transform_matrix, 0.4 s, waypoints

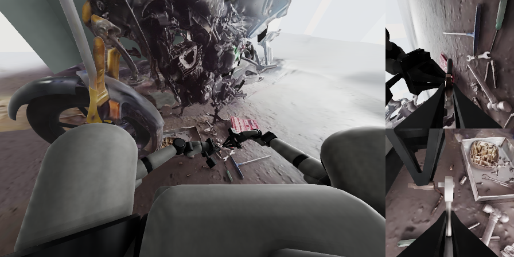R 463 -139 193, -11 81 -58, 99 14 0, 7. L 422 -92 216, 21 -85 -48, -7 48 -88, 11. Base. Camera 67 59 750, 70 0 -71, 0 -100 0
right matrix: -0.083 0.990 -0.114 0.463 0.570 0.141 0.809 -0.139 0.817 0.003 -0.576 0.193; gripper: 0.007
left matrix: -0.975 -0.070 0.210 0.422 -0.217 0.475 -0.852 -0.092 -0.040 -0.877 -0.479 0.216; gripper: 0.011
base: 0.000 0.000 0.000

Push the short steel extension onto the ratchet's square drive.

right matrix: -0.081 0.990 -0.114 0.463 0.570 0.140 0.810 -0.139 0.818 0.000 -0.576 0.193; gripper: 0.000
left matrix: -0.975 -0.071 0.210 0.429 -0.218 0.479 -0.850 -0.091 -0.040 -0.875 -0.483 0.215; gripper: 0.000
base: 0.000 0.000 0.001
